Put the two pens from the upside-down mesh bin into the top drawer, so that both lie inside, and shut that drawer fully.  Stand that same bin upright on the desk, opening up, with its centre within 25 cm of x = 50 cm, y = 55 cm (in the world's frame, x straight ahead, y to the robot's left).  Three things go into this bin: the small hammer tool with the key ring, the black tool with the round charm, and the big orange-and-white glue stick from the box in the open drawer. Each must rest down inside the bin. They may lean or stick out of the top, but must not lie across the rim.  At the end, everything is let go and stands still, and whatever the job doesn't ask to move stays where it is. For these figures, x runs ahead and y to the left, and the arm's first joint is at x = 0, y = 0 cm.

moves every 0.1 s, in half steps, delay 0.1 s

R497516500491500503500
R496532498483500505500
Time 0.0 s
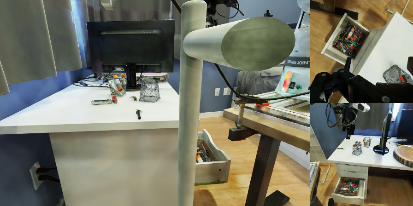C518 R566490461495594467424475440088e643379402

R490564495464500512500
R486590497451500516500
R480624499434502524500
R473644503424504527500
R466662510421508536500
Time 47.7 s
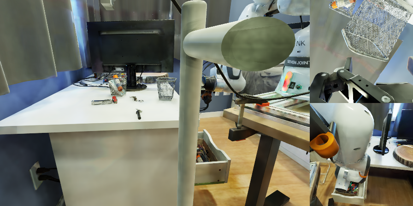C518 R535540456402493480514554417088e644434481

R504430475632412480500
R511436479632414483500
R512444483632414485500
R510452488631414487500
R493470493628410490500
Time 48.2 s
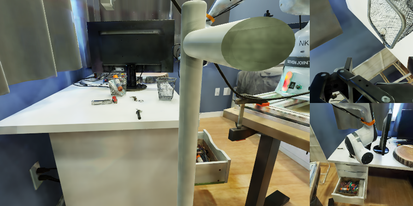C518 R532527454426535442546589495088e629401458

R476486495625406492500
R453500500618402496500
R433508505613398500500
R413510513605394506500e442502459
R399510518597392507500
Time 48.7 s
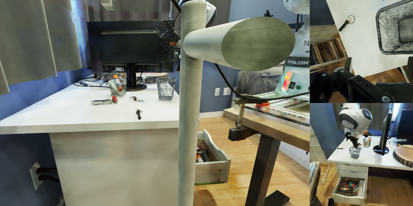C518 R527525451464581453526557578088e619388436

R393510521590390505500
R389512522585392505500
R382516521579394502500
R375520519576396499500
R371524517577392494500
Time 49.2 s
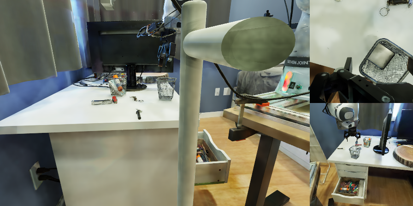C518 R512525452487599490460504591088e609390429

R365530514577390491500
R374546512574394485500
R385560512571398479500
R402572513567408475500
R410578513564414475500
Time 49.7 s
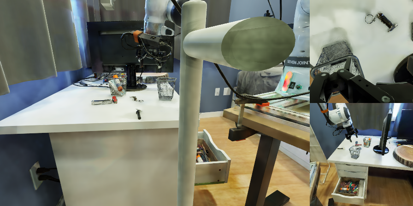C518 R495530453489595530411477539088e594397425

R418576512560422476500
R423572509556428478500
R429564506550436480500
R435556504544442483500e435568460
R442548503537450484500e446560463
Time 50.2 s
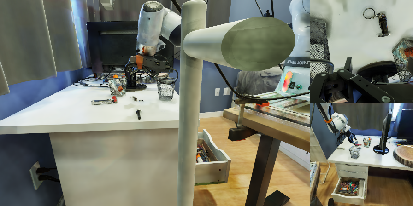C518 R485541455482581556402487488088e582408419

R446544501533456485500
R455536499527462488500
R459532497520468489500
R468526498514476492500
R472522496509482495500
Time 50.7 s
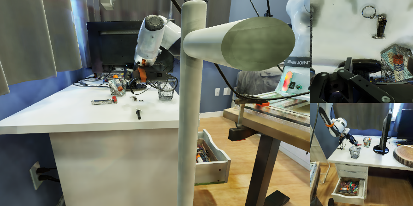C518 R481546455475572564405497468088e576413414

R476518495506486495500
R478516494504488496500
R480516494504490496500
R482518492504490496500
R485518492503492497500
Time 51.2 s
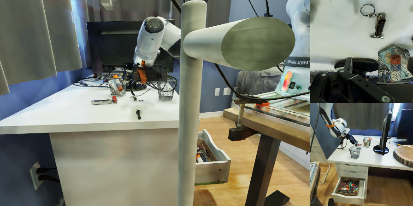C518 R479546456474571565407499464088e575415413

R487514495503494497500
R493508498
R496500501
hold
R501496501
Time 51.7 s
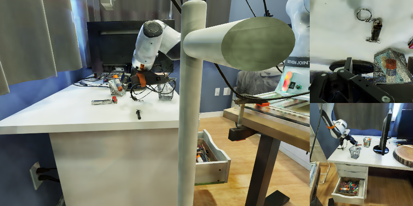C518 R477549455473571565408501461088e573417413

R503496500
R504498499
R504498499
R504498499
R504498499
R504498499
R504498499
R504510499499500501460
R504522496499502501460
R504536496499502501460
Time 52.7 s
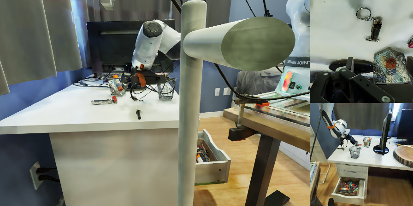C518 R477549455473571565408501461080e573417413

R503548494499502501460
R500552494499502501470
R496552496498502504479
R489548497498502504488
R487544498
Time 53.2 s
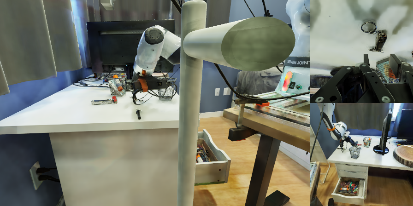C518 R479555454474571565408502461037e571420413

R486540500
R484536501498502504500
R484532501498502504500
R486528500497502506500
R486524500498502507500
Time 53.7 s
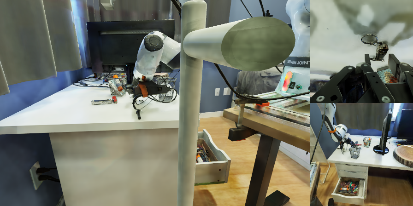C518 R479560454474571566408503461036e569424413

R487522498498502507500
R487518498497502506500
R487516498
R487512498
R489512500
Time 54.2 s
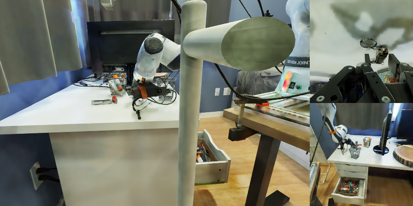C518 R479562454474571566408502461036e569426413

R490512498
R490514498
R492512497
R493510498
R494506497
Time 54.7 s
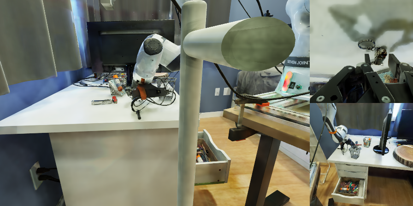C518 R478563454474571566407501462036e568426413

R496502498
hold
hold
hold
hold
